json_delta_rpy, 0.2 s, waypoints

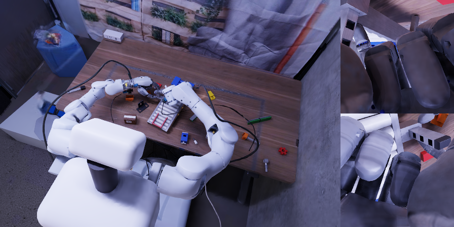R 545 79 135, -5 72 -70, -57 55 61, 68, tips -58 -125 242, -56 -208 241, -19 -135 144, 4 -133 146, 21 -137 140. L 572 116 72, -4 -55 -83, 94 -30 16, 20, tips -78 151 215, -78 180 215, -35 142 114, -14 142 110, 7 145 107. Camera -170 -242 1221, 48 18 -86, 34 -94 0

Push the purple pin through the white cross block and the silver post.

{"right": {"position": {"x": -0.1, "y": -0.1, "z": -0.3}, "grip": 0.70, "thumb": {"thumb_x": 0.0, "thumb_y": 0.1, "thumb_z": 0.0}, "index": {"index_x": -0.1, "index_y": -0.4, "index_z": 0.0}}, "left": {"position": {"x": 5.5, "y": 11.0, "z": 6.0}, "rotation": {"roll": 0.0, "pitch": -0.2, "yaw": 0.7}, "grip": 0.24, "thumb": {"thumb_x": 0.3, "thumb_y": 0.5, "thumb_z": -0.2}}}
